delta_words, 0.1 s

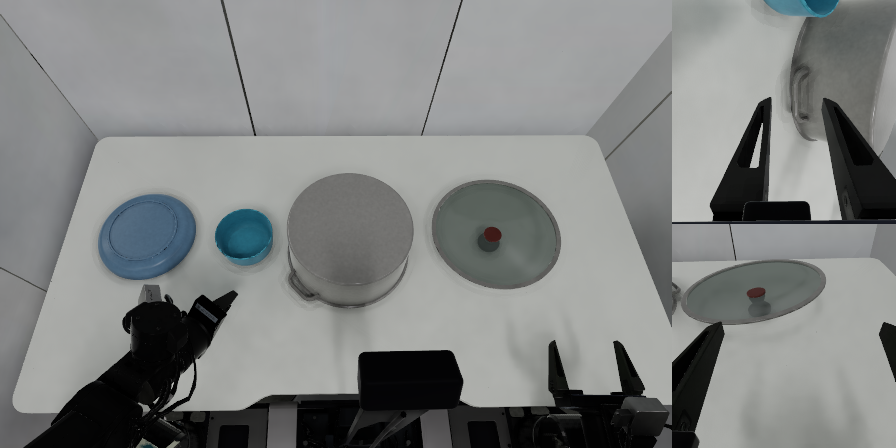R 386 630 120, 2 -3 100, 100 1 -1, 97. L -173 667 202, 37 58 73, 47 -79 39, 34. Camera 764, 1 88 47, 100 -1 0

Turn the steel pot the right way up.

L right 32 down 14 away 7 tipnear 5 cw 3 tipright 3 close 4
